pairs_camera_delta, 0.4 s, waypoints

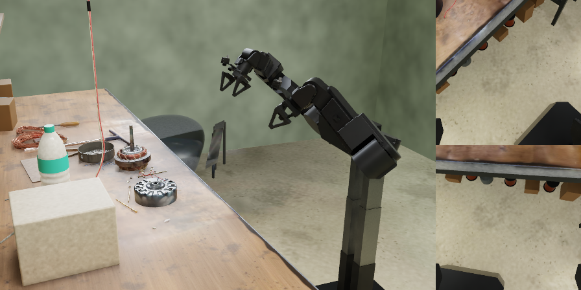R 44 -221 2099, -54 84 -1, -48 -30 82, 99. L 199 -80 1720, -61 60 52, 42 -31 85, 99. Base. Camera 750, 0 -94 -34

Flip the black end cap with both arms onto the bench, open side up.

R: position x=+0 y=+1 z=+1 rotation rx=-0.5 ry=+0.2 rz=-0.7 | L: position x=+0 y=+1 z=+0 rotation rx=-0.3 ry=-0.1 rz=+0.6 | base forward=+18 left=+5 turn_left=+0.0
